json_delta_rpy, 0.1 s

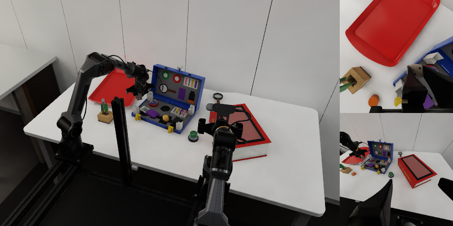R 110 -278 289, 87 14 -48, 15 -99 -2, 100. L 443 195 87, 36 31 -88, 64 -77 0, 29. Camera -697 -347 991, 74 24 -63, 31 -95 1

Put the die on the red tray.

{"left": {"position": {"x": 11.0, "y": 23.5, "z": -2.9}, "rotation": {"roll": -0.1, "pitch": 0.1, "yaw": 4.0}, "grip": 0.18}}
